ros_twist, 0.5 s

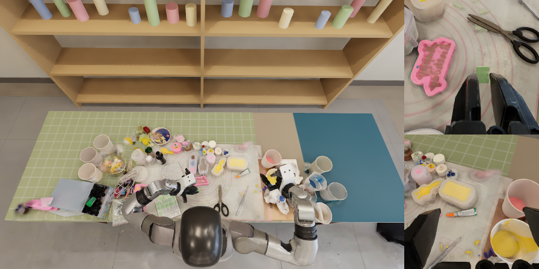R 232 -279 210, 73 31 -61, 35 -93 -5, 81. L 182 29 65, 4 -73 -68, -93 -28 25, 11. Camera -11 6 1024, 45 0 -89, 1 -100 1

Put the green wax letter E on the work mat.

right_twist: {linear: {x: 0.000, y: 0.000, z: 0.000}, angular: {x: 0.00, y: 0.00, z: 0.00}}
right_gripper: {position: 0.081}
left_twist: {linear: {x: -0.058, y: -0.089, z: -0.005}, angular: {x: 0.24, y: -0.20, z: -0.73}}
left_gripper: {position: 0.000}
